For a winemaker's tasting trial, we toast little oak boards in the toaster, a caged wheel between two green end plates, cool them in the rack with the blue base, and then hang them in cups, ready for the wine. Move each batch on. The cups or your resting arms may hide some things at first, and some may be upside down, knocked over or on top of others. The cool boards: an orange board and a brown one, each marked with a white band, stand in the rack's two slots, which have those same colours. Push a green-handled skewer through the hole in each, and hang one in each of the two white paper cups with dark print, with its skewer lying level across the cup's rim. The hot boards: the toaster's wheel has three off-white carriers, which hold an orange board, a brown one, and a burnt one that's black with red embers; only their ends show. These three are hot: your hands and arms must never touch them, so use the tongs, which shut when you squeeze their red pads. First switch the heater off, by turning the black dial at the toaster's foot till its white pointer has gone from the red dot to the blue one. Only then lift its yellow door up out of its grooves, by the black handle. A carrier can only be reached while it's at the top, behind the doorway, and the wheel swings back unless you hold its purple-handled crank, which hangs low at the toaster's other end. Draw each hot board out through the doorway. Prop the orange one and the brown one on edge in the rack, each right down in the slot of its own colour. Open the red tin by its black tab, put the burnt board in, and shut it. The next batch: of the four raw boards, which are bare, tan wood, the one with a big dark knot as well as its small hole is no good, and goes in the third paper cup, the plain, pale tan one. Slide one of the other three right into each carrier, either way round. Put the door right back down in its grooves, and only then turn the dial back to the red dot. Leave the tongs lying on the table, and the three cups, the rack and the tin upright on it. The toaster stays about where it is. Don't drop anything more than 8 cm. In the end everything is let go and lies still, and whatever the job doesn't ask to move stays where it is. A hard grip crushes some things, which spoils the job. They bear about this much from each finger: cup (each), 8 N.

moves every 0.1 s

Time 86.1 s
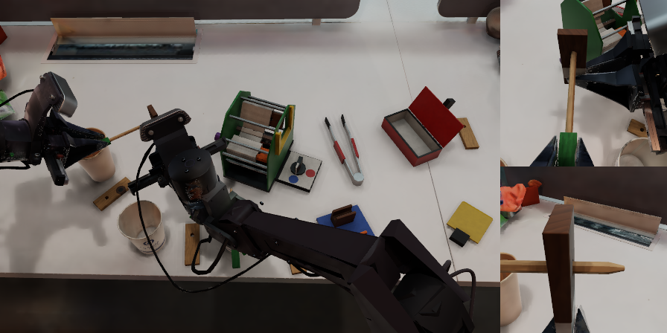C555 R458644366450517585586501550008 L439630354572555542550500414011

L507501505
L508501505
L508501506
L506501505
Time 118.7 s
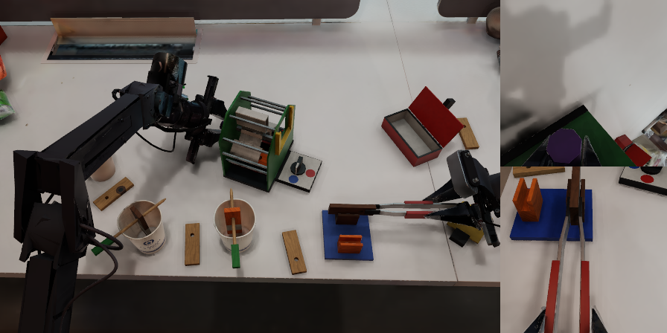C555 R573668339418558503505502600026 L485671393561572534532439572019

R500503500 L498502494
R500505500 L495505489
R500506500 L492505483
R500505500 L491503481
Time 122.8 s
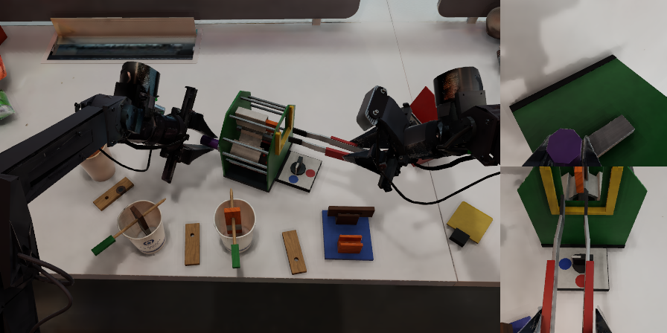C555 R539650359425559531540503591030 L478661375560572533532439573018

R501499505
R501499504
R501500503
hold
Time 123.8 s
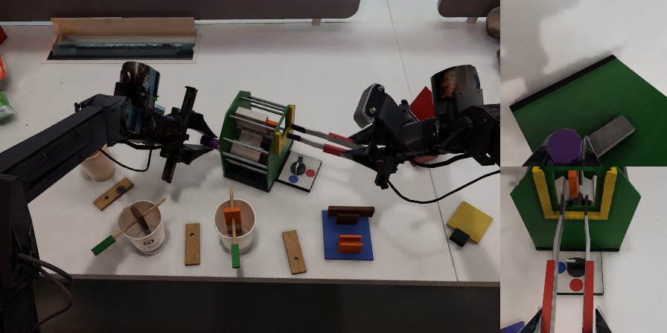C555 R538649361426558533541501591030 L478661375560572533532439573018

R486499505
R491500503
R492500503
R492500504
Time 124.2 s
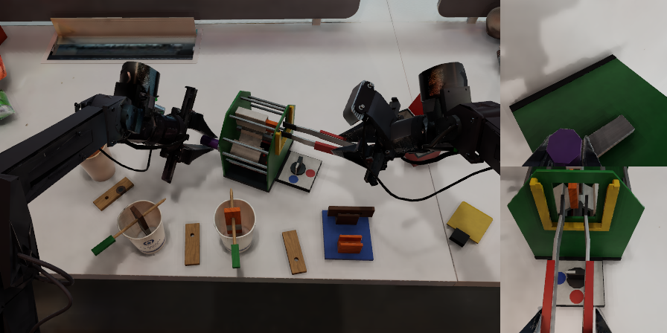C555 R534649362426559533541501591030 L478661375561572533532439573018

R491500503
R493500502
R494499503
R493499503
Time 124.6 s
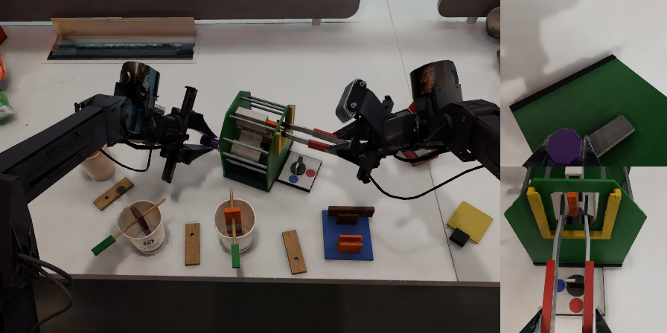C555 R532649364426559533541501591030 L478661375561572533532439573018

R492499503
R494500502
R497500501
hold
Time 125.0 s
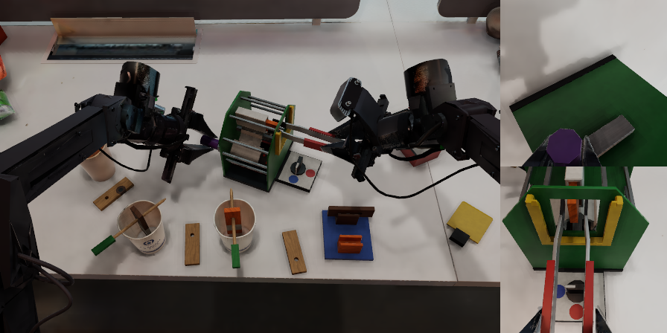C555 R530650364426559533541501591030 L478661375561572533532439573018

hold
hold
R499500500501500500490
hold
R499500500500500500486
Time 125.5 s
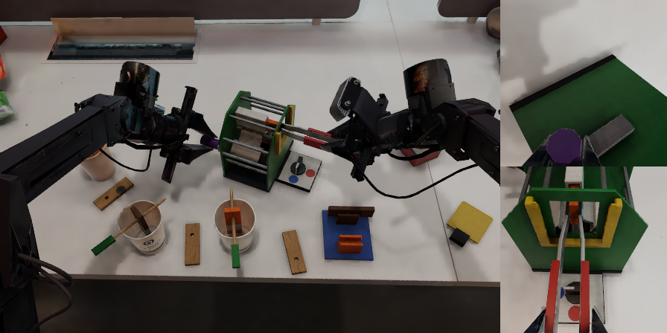C555 R530649364426558533541501591026 L478661375561572533532439573018

R500500499500500500487
R500500499500500500488
R500500500500500500488
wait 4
R507501497
R513501494
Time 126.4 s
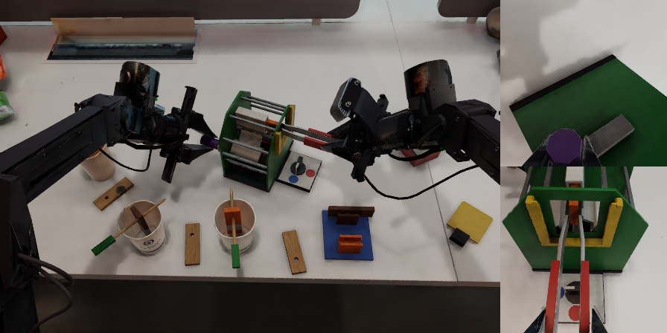C555 R531650364426558533541501591026 L478661375561572533532439573018

R521501490
R525500488
R526500487
R526499488
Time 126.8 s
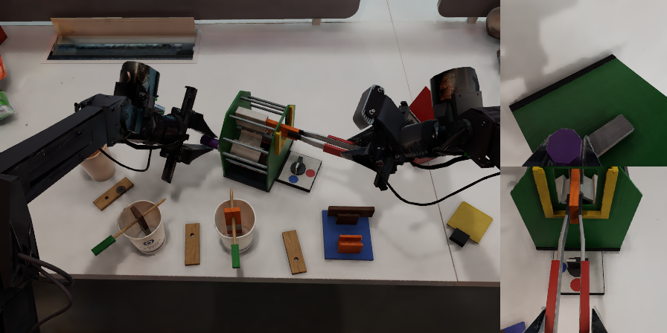C555 R539650360426558533542501591026 L478661375561572533532439573018

R526499488
R526499488
R525498488
R523498486
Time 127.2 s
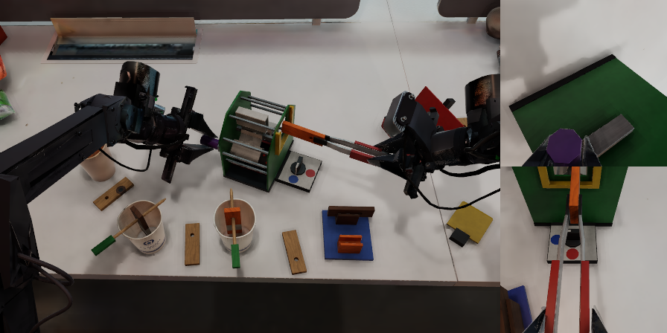C555 R549651357427559535543500590026 L478661375561572533532439573018

R521501478500493501490
R521505470499489500490
R513504474499490501490
R512504473500489501490
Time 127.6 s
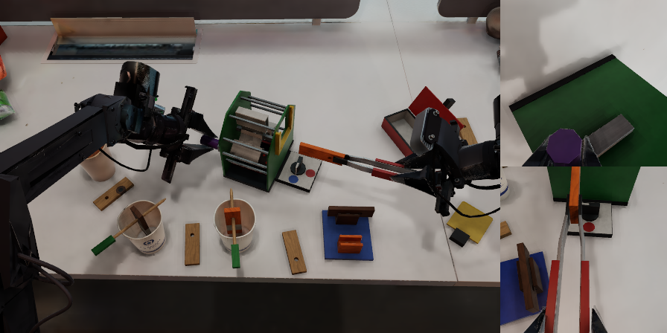C555 R558652348426561528535500594026 L478661375561572533532439573018

R514506470500488501490
R518509464499487501490
R511506475499491502490
R510505475499490503490
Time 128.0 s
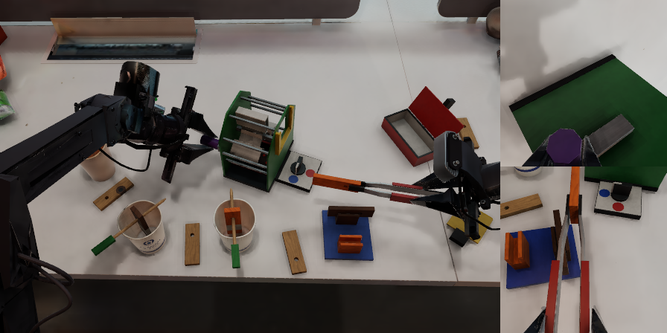C555 R564655339424562519523499597026 L478661375561572533532439572018

R511506472499489502490
R514507469498489502490
R511505475498491501490
R508508480498493501490
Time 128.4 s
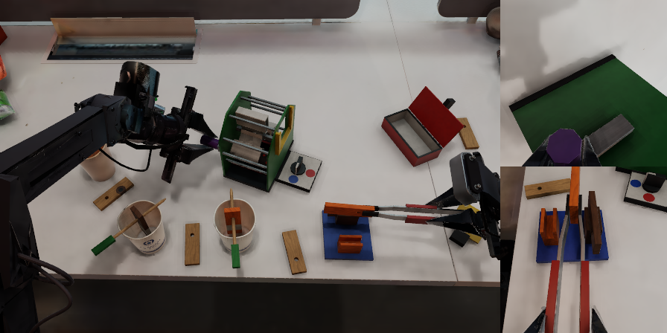C555 R569658331422562510512499599026 L478661375561572533532439572018

R506508483498494502490
R505508485498495502490
R503507487497496502490
R502505489497497501490
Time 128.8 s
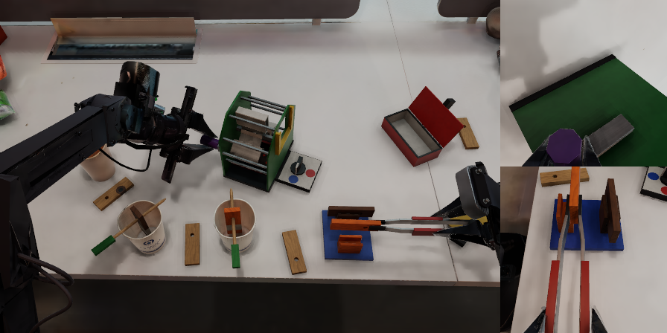C555 R572661328422562506507498600026 L478661375561572533532439572018

R501503490497498502490
R500504492497499502490
R499506493497500502490
R498507495497500502490
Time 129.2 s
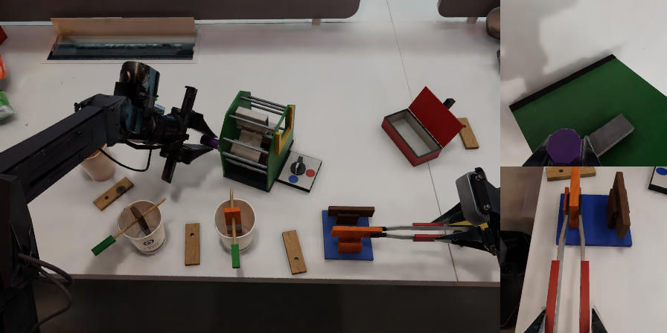C555 R572663326422562505506499600026 L478661375561572534532439572018

R499505496
R499503496
R498500496
R498500496
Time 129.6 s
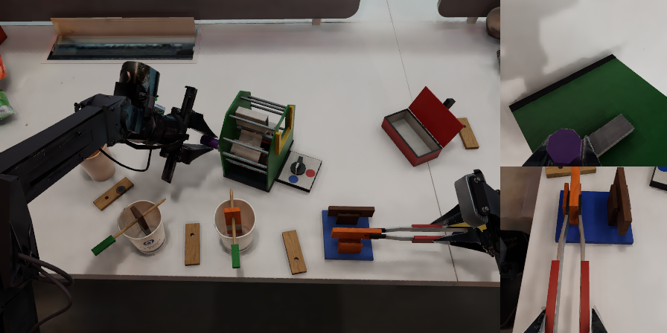C555 R572664326422562505506499600026 L478661375561572534532439572018

R499499496
R498499496
R498499496
R499499498
hold
